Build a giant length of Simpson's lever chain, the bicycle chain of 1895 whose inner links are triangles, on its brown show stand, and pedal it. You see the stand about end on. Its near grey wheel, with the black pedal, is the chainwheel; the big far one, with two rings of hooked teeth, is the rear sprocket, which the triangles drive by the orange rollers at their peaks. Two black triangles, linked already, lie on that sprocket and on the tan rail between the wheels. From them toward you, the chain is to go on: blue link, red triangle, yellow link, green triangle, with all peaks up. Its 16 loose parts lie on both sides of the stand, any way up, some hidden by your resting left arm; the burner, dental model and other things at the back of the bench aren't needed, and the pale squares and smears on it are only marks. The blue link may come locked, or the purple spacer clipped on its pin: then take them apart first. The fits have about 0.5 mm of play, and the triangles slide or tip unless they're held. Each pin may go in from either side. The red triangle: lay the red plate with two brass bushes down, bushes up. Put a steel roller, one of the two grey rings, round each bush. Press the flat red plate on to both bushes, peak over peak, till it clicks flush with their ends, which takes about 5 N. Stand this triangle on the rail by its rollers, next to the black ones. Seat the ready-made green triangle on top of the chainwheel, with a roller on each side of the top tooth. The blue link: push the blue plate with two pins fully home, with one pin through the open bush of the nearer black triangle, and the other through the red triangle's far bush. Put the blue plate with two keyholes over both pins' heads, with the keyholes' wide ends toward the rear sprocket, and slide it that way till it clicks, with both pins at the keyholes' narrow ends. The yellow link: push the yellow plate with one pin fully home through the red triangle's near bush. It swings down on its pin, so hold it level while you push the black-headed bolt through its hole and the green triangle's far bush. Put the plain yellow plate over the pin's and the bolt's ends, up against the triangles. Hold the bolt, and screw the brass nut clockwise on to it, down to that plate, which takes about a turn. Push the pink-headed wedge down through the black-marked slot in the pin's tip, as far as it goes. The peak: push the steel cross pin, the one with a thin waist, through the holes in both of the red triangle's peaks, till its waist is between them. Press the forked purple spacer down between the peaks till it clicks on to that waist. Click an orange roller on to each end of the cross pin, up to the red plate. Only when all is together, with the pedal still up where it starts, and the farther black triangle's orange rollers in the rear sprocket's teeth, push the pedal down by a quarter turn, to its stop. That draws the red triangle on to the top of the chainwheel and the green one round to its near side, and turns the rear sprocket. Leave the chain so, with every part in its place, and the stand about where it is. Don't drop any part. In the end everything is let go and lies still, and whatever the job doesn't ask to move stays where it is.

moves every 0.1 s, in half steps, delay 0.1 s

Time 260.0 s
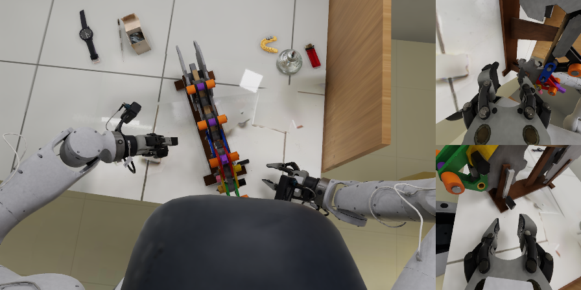C577 R533742285415539536527473593039e604641257 L469735304576563518561422516039e378662235

done
